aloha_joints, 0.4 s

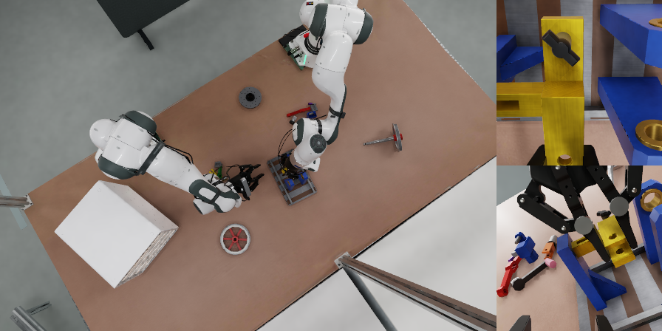R joints 23 17 6 -138 106 124 -125, 387 -99 137, -2 93 -38, 87 -17 -47, 46. L joints -41 30 -7 -106 -17 146 -115, 454 -3 121, -1 -29 -96, 99 -13 3, 25. Camera 547 -258 1466, -16 9 -98, 56 83 -1
[-0.724, 0.522, -0.115, -1.843, -0.288, 2.549, -2.010, 0.28, 0.407, 0.299, 0.112, -2.406, 1.856, 2.168, -2.188, 0.52]

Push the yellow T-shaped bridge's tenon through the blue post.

[-0.733, 0.497, -0.121, -1.889, -0.288, 2.570, -2.024, 0.00, 0.407, 0.299, 0.112, -2.406, 1.856, 2.168, -2.188, 0.52]
